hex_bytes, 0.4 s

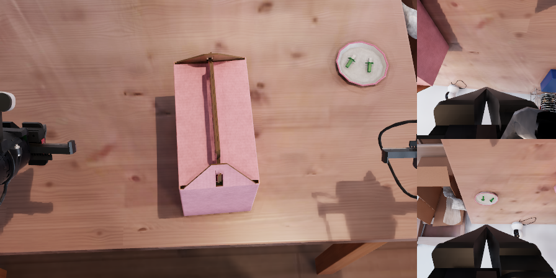R 321 672 291, -1 73 68, -100 1 -2, 0. L -246 671 295, 16 73 66, -99 14 9, 0. Camera 885, 0 92 39, 100 0 0

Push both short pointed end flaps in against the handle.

7FF804800800800800FFF8568AA79270B7C5819FFF
